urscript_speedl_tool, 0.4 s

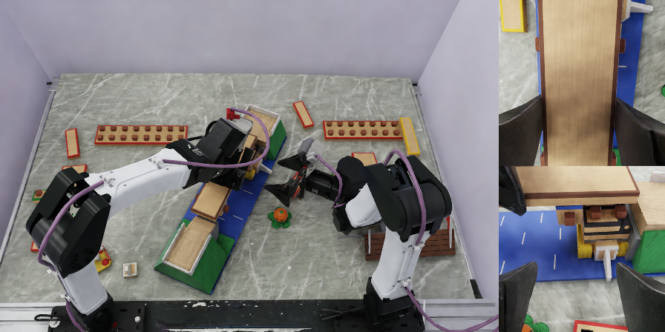R 91 885 521, -89 9 45, 46 1 89, 78. L -32 869 513, 23 79 57, 92 1 -39, 64. Camera 974, 3 85 52, 100 -3 0

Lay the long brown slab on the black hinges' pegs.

speedl(in_tool([0.000, 0.000, 0.000, 0.00, 0.00, 0.00]), a=5) # right
rq_move(26) # right
speedl(in_tool([0.001, 0.001, -0.001, 0.01, -0.01, 0.00]), a=5) # left
rq_move(187) # left
